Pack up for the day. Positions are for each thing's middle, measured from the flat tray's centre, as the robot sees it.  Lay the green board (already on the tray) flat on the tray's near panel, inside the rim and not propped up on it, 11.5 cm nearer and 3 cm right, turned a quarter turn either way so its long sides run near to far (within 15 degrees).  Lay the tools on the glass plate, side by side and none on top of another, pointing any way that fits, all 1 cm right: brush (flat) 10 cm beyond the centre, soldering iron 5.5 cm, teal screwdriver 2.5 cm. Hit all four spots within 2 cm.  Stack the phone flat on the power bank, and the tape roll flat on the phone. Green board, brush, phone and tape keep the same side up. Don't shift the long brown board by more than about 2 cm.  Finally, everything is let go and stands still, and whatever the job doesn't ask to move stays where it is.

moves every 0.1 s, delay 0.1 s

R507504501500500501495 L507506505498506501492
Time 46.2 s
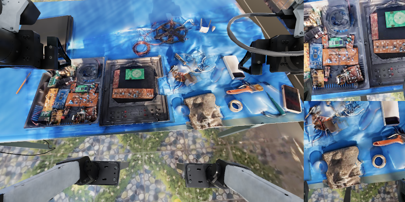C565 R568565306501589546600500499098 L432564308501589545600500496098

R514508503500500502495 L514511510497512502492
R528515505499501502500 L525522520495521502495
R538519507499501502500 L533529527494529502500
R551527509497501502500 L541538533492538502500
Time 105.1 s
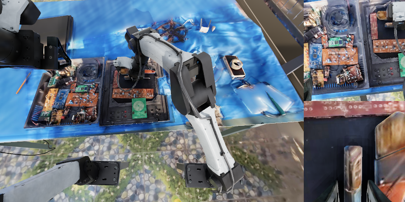C565 R473635345464593499502501600033 L432564308502589545600500496098

R497474506504500502500
R496465506504500502500
R502447503505501502500
R508435500505501502500
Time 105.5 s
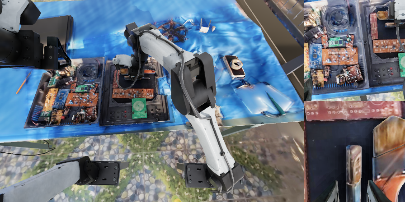C565 R474630344464593499502502600033 L432564308502589545600500496098

R533431497506507500500
R553423502510513500500
R576438496508518498500
R588460493506522497500
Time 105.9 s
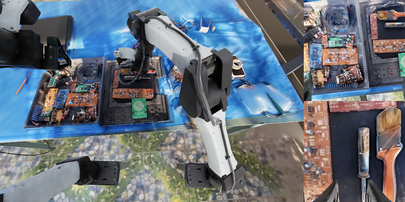C565 R483616340467594501506501600033 L432564308502589545600500496098

R591485486502523496500
R588496481499522495500
R586495481500521496500
R585491482502520496500
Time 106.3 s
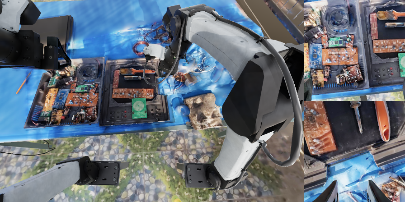C565 R512613335472596507528501596033 L432564308502589545600500496098

R585488482504519497500
R585489481504519496500
R585491480503518496500
R584493479502517496500
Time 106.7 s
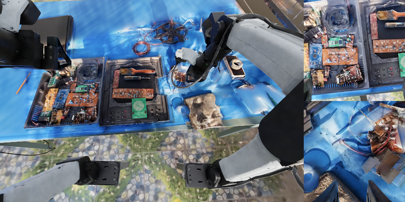C565 R541613329478597511550501587033 L432564308502589545600500496098

R584496478501517496500
R583498476499516496500
R582497474498515497500
R581496473498515496500
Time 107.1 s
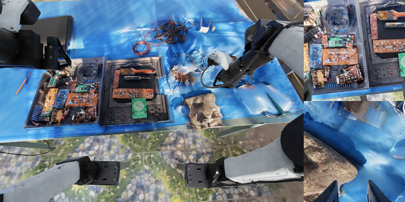C565 R569614323483598514568501574033 L432564308502589545600500496098

R581496475498515496500
R582495478498515496500
R584495481499515496500
R585494481500515495500
